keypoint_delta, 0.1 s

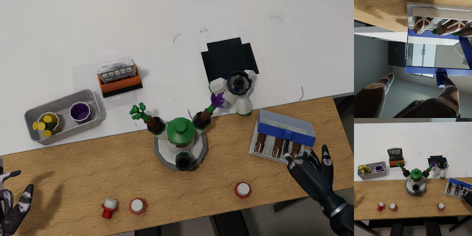R 311 904 265, 25 21 94, -97 6 24, 76, tips 1 79 171, 1 167 178, -12 94 122, -29 102 125, -46 105 121. L -308 789 157, 71 4 71, -64 -38 67, 28, tips -2 106 158, -3 159 162, 11 110 106, 31 106 108, 49 108 108. Camera 1005, 0 94 35, 100 0 0

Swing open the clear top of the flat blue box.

R508488532506479502497479505t500500500i500499500 L500500500497498503503502497t500501500i500500500r500500500
